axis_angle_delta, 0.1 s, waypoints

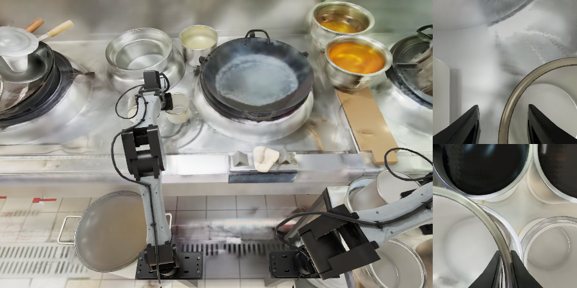R 85 -471 206, 11 -37 -92, -99 -16 -5, 9. L 616 286 90, 62 7 -78, 13 -99 1, 43. Camera -111 40 859, 56 2 -83, -1 -100 -3

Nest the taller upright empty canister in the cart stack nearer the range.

right position: -0.1 0.5 -0.5; rotation: -0.99 -0.14 0.00 3.0; gripper: 0.0
left position: 0.0 0.0 0.0; rotation: 0.50 -0.86 -0.14 0.2; gripper: 4.4
